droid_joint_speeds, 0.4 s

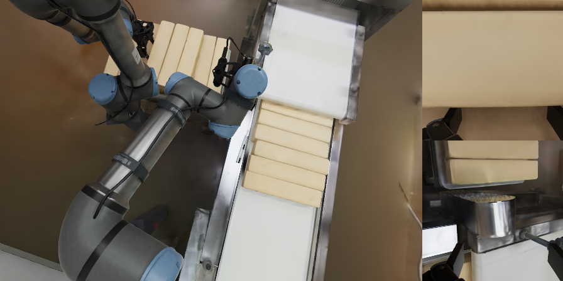R joints -35 -116 -78 -46 100 -104, 527 285 283, 15 49 -86, 29 81 51, 87. L joints 11 -98 -146 -37 73 122, 144 627 -20, 31 -11 -94, -34 -94 0, 88. Camera 343 -76 969, 7 19 -98, 99 -9 6

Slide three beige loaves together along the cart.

[0.13, -0.33, 0.34, 0.05, 0.22, -0.39, 0.01, -0.27, -0.02, -0.03, 0.13, -0.04, -0.28, 0.00]
